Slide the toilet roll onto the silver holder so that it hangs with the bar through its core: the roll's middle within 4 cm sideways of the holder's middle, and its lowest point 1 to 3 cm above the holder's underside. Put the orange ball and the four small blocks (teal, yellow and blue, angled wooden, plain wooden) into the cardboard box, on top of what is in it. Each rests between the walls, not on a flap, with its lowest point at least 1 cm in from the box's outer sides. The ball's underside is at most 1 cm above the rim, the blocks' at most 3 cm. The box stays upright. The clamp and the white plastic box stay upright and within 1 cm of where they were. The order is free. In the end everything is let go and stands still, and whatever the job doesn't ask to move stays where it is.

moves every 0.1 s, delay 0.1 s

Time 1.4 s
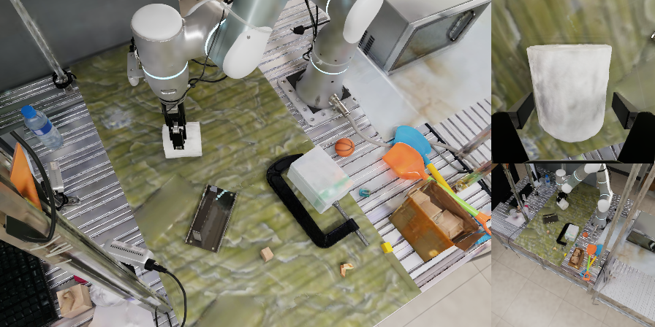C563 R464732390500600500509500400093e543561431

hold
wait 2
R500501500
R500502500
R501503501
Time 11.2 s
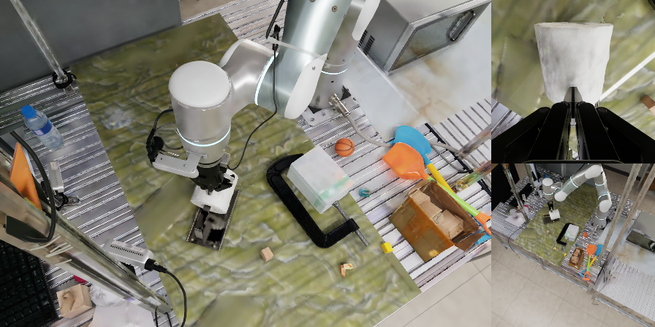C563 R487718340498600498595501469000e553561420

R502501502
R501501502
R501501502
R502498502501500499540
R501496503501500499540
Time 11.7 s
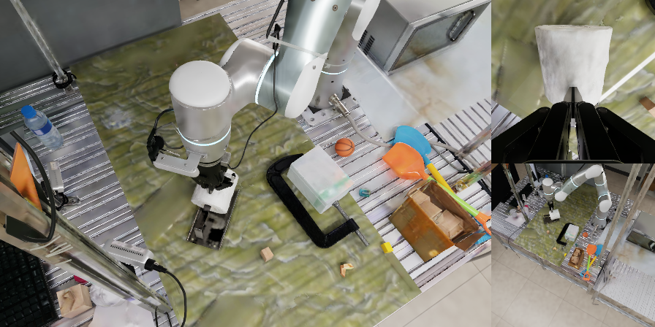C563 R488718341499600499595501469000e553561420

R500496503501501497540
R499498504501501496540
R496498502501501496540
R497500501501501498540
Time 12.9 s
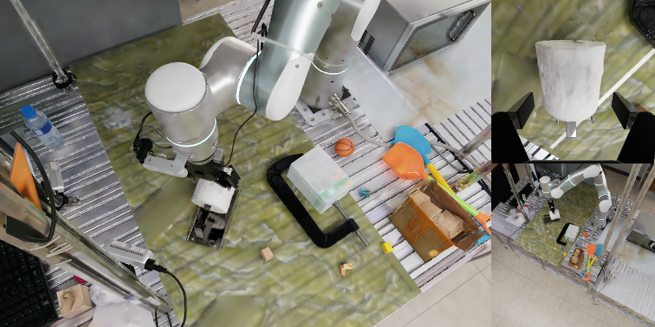C563 R489718345510599504594492468093e550562418

R499503502
R498503502501500498500
R498502502
R497502501501501498500
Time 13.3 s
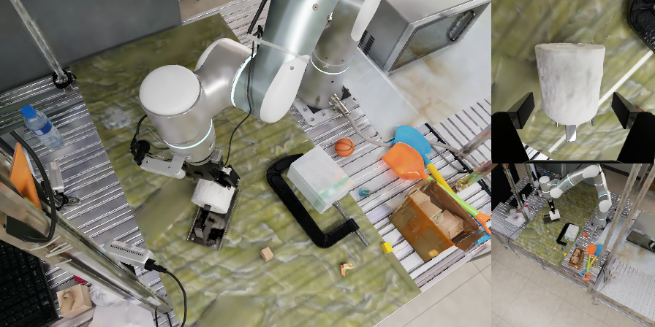C563 R489718346512599505594490468093e549563417

R498503502
R497503502501501498500
R498503503
R497502502501500498500
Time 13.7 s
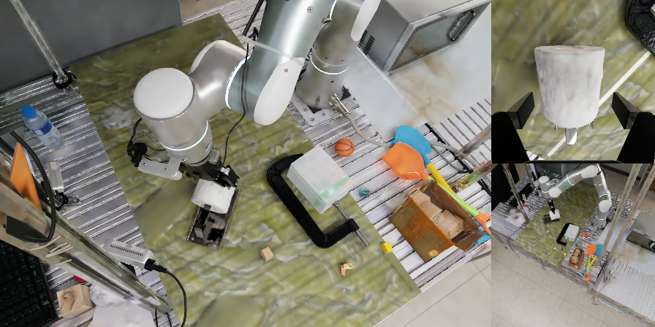C563 R489719346515599507594488467093e548564416

R498502501
R497501499
R498501500
hold
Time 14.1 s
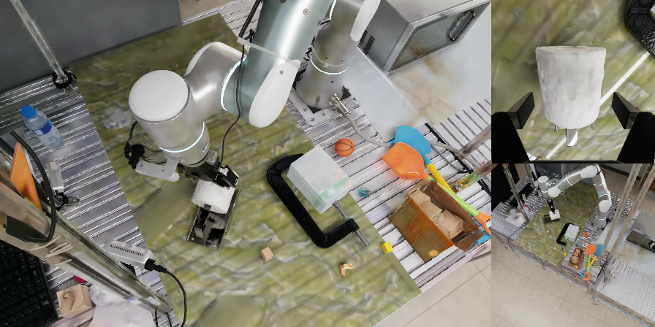C563 R489719346516598507594487467093e547564415

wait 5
R501508500e499501497
R502523500499500501500e495505491
R504528502e494506489
R508520506e496504492
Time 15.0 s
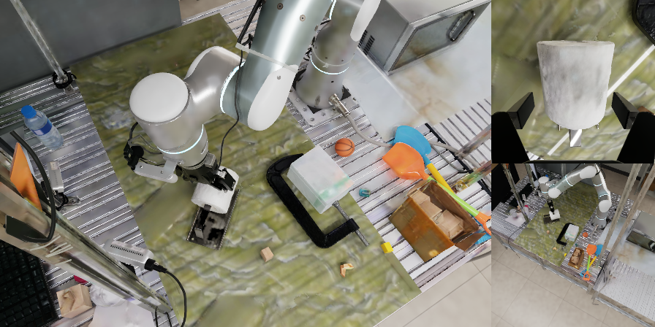C563 R488725346515599506594488467093e546565414

R506508502
R502501498
R502500498
R502500498
R502500498
R501500498
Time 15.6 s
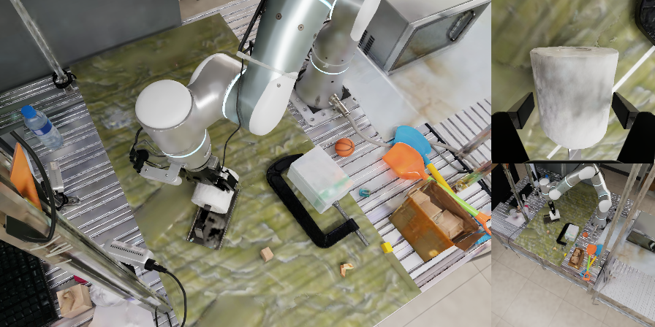C563 R489727347515599507594488467093e545566412

hold
R501501499
hold
R501503500
R501504501
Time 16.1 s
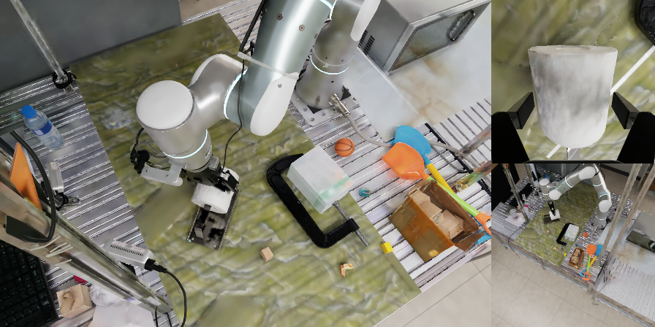C563 R489727347515599506594488467093e545566412

R501504501
R501503501
R501503500
R501504500
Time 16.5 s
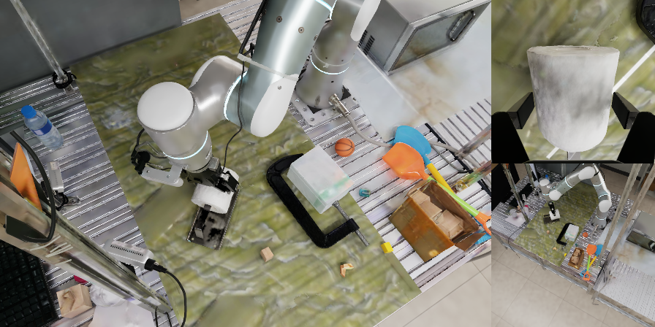C563 R489728347515599506594488467093e545566412

R501504501
R501504501
R501503501
R501503501
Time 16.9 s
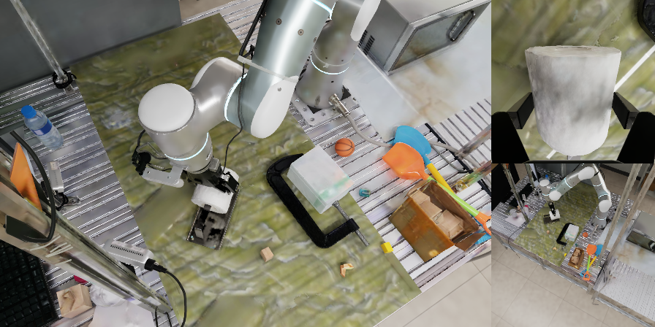C563 R490730347515599506594488467093e545567411

R501504501
R501504501
R500500500
hold
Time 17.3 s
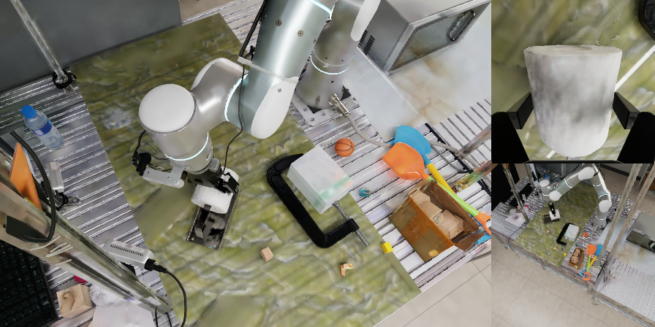C563 R490730347515599506594488467093e545567411

hold
hold
hold
R500501500500500500460
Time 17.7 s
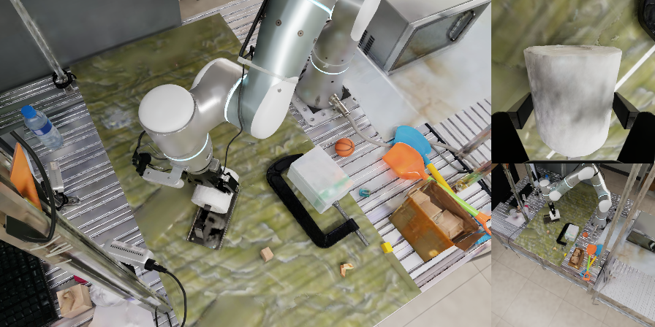C563 R490730347515599506594488467093e545567411

R500501500500500500460
R500501500500500500460
hold
hold
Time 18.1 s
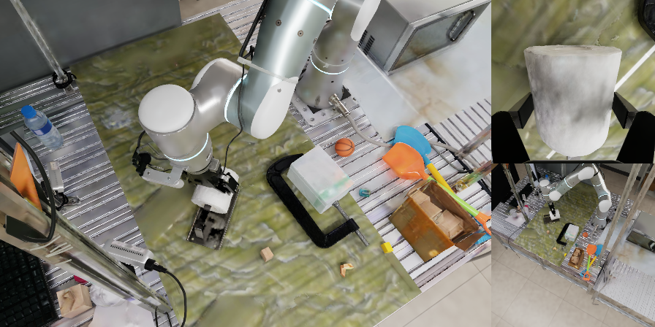C563 R490730347515599506594488467091e545566411

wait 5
R499498499498500505490
R498495498496499509490
R502493500496498510490
R502492499496499510490
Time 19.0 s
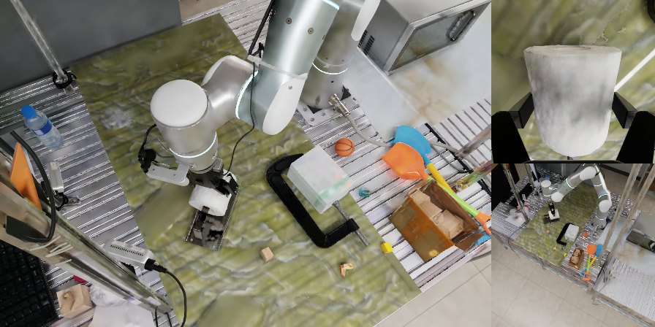C563 R488728344505600502595496468091e548565413

R501495496498499505490
R500498494
R494499489
R493499486
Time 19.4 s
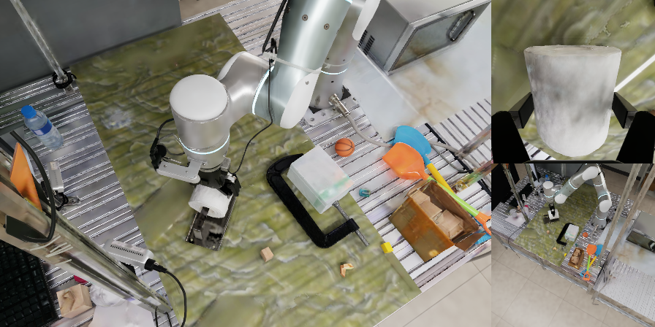C563 R488727342500600500595500469091e550564414

R494499486
R494499486
R494501486
R495504487
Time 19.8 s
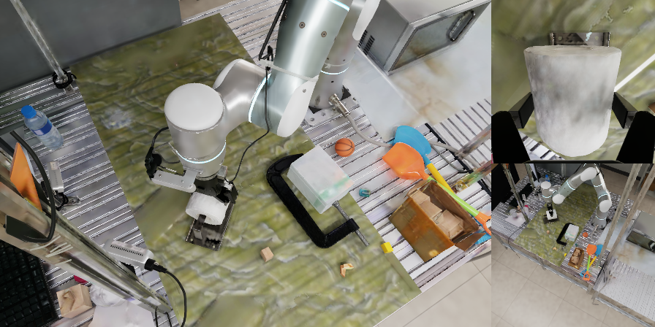C563 R486727337500600500595500470091e549565411

R496507491
R497509493
R497506496499500501514
R498502498
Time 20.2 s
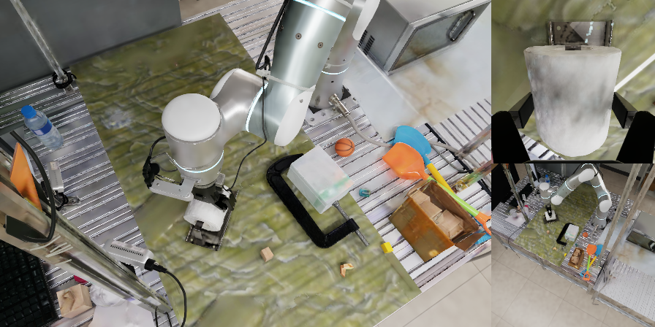C563 R485730333500600499595500470091e548567408

hold
hold
hold
hold
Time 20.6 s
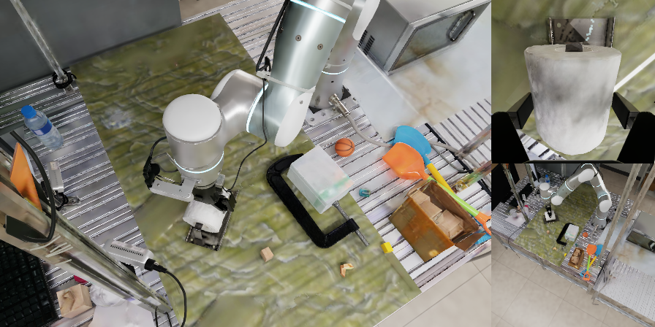C563 R485730334500600499595500470093e548567408

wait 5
R500494500
R500489500
R501476499
R503466498
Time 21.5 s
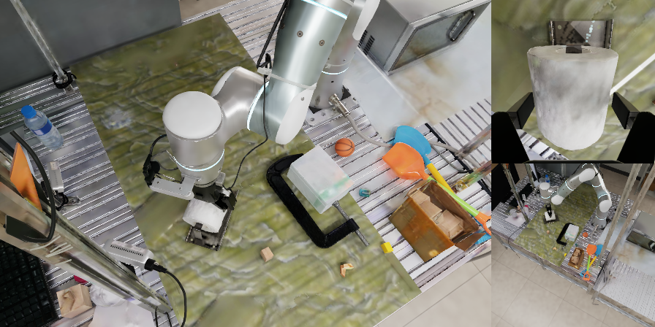C563 R486727335500600500595500469093e549565411

R510462493499495500460
R517464491499490500460
R517474491499492500460
R513483492499495501476
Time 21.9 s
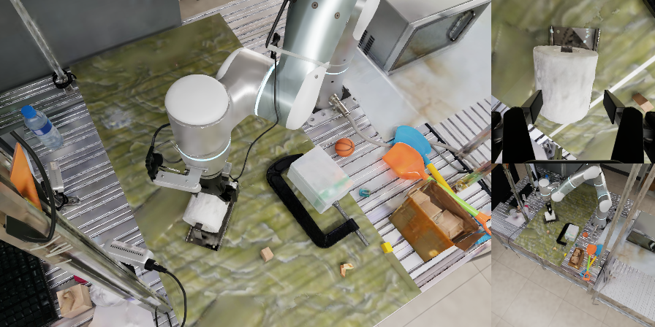C563 R490714333500600500597500477059e553562417

R507493496500497500492
R505498499
R502500500
hold
